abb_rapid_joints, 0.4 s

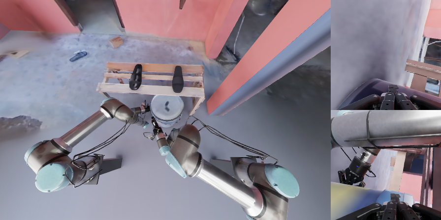R joints 150 -6 85 -243 -127 91, 388 122 296, 91 37 -21, 14 22 97, 1. L joints 57 17 64 -232 -119 92, 603 111 58, 37 -82 -43, 38 -28 88, 0. Camera 104 4 1178, 38 1 -92, 1 -100 -1
T_ROB_R: MoveAbsJ [150.2,-6.0,85.0,-243.2,-127.0,90.9], vmax, fine, tool0;
T_ROB_R: g_MoveTo 0.6;
T_ROB_L: MoveAbsJ [56.8,16.9,64.5,-232.2,-118.8,92.0], vmax, fine, tool0;
T_ROB_L: g_MoveTo 0.0;

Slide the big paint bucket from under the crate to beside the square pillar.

T_ROB_R: MoveAbsJ [151.9,-4.3,80.4,-238.6,-131.4,92.8], vmax, fine, tool0;
T_ROB_R: g_MoveTo 0.0;
T_ROB_L: MoveAbsJ [58.5,17.2,62.5,-229.6,-121.2,93.6], vmax, fine, tool0;
T_ROB_L: g_MoveTo 0.1;
